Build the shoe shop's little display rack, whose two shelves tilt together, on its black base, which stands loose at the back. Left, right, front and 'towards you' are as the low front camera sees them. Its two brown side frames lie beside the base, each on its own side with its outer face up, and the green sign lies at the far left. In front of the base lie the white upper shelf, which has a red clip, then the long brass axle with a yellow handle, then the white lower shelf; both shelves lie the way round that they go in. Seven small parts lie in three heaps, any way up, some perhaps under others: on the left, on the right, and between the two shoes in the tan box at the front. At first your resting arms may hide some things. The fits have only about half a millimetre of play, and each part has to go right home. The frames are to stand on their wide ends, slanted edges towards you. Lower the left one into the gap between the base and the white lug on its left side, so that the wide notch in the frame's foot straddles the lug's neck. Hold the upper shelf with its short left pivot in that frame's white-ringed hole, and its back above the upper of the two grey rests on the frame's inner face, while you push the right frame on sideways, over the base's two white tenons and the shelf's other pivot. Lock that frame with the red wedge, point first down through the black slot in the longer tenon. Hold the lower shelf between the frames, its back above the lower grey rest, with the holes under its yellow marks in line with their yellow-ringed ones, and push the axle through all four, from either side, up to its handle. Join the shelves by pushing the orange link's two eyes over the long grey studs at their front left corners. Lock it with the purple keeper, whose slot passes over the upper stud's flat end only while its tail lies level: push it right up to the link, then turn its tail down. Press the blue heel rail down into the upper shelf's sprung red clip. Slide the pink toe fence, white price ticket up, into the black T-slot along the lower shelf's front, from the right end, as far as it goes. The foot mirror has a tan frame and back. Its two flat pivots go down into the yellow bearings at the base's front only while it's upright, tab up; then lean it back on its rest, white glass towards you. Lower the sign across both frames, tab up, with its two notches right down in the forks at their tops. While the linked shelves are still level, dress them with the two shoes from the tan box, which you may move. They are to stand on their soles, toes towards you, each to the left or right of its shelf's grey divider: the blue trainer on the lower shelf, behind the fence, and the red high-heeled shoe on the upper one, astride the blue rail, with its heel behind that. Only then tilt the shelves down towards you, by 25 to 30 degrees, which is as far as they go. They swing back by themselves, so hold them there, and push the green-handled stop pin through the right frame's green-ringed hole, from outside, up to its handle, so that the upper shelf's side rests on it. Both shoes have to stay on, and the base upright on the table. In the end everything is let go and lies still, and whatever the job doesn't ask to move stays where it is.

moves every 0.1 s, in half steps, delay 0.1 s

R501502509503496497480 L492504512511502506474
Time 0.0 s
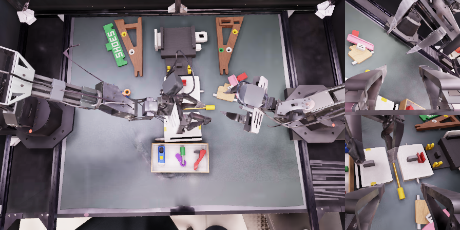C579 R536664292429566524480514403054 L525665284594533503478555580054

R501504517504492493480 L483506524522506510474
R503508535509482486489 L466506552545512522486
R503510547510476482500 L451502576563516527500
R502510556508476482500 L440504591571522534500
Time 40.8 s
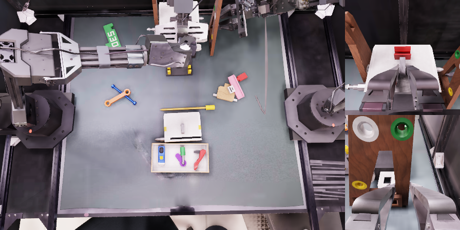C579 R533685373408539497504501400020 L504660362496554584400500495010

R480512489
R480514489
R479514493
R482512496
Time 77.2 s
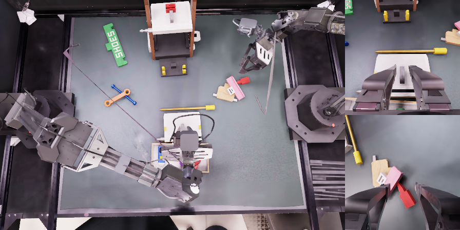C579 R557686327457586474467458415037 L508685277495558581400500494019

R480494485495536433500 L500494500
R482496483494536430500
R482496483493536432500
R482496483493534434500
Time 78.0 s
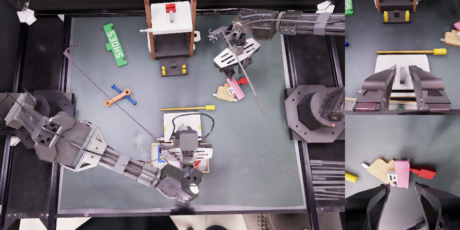C579 R553686320516594469416496447037 L507684277495559581400500494019

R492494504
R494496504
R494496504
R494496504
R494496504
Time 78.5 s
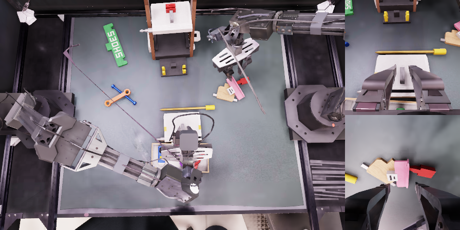C579 R553686320517593469415498447037 L507684277495559581400500494019

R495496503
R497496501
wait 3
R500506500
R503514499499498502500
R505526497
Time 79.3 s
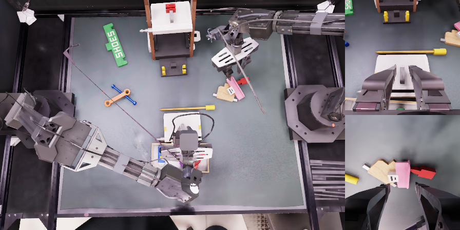C579 R552686320516594470415498447037 L507684277495559581400500494019

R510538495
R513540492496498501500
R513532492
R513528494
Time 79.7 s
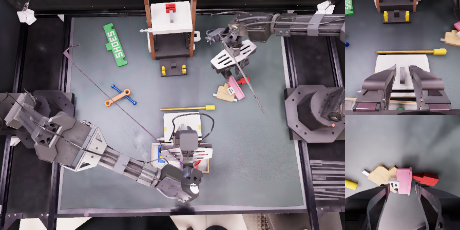C579 R551690320514595471416496446037 L507684277495559581400500494019

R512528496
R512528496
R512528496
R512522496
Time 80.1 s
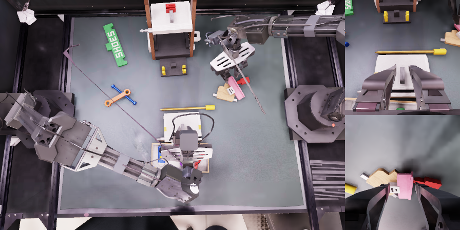C579 R551693320514594470416495446037 L507684277495559581400500494019

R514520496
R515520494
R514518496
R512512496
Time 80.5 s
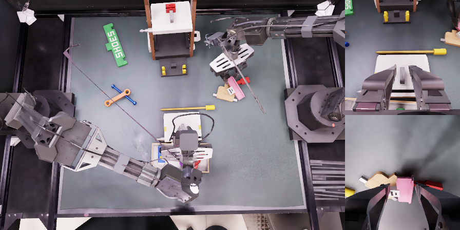C579 R551695320514594470416495446037 L507684277495559581400500494019

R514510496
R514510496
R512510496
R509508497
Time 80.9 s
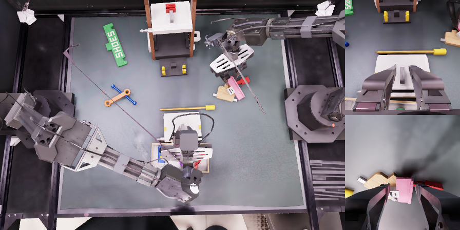C579 R551695320514594470416495446037 L507684277495559581400500494019

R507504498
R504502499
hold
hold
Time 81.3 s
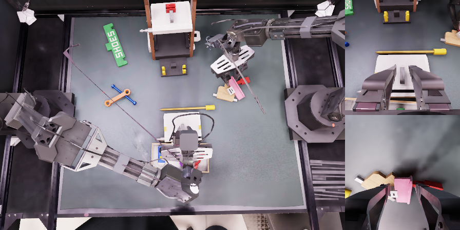C579 R552696319515594469416496446037 L507684277495559581400500494019

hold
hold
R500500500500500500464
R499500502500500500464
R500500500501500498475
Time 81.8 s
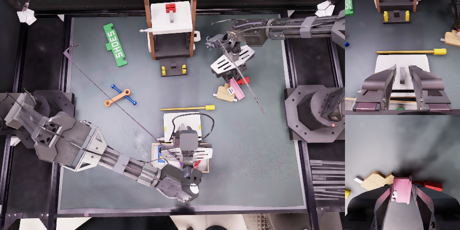C579 R553696319515594469416496446026 L507684277495559581400500494019

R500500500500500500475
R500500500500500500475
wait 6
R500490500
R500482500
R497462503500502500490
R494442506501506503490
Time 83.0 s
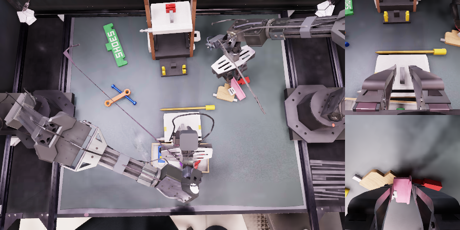C579 R554695319517593468416497445026 L507684277495559581400500494019

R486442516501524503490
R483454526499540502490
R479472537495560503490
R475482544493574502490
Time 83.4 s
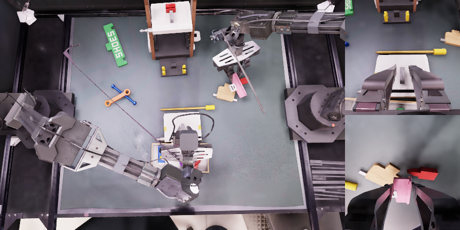C579 R553689320513592464408498460026 L507684277495559581400500494019

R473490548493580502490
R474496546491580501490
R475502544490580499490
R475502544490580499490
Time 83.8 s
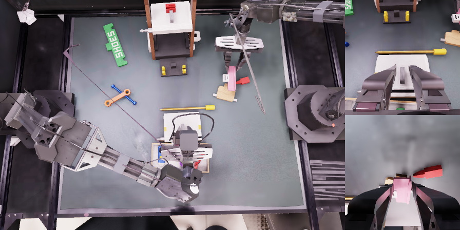C579 R550688328495590457400499508026 L507684277495559581400500494019

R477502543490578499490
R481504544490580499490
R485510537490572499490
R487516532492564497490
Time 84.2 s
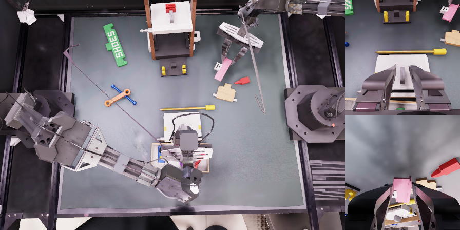C579 R546689336476588459416502554026 L507684277495559581400500494019

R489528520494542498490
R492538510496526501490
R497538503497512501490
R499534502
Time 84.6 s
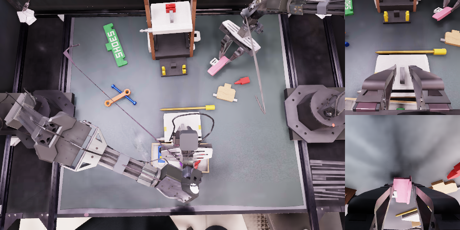C579 R544694339467587463432505573026 L507684277495559581400500494019

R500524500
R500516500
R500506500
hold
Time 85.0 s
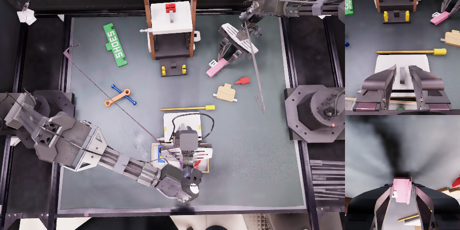C579 R544698339466587464433505574026 L507684277495559581400500494019

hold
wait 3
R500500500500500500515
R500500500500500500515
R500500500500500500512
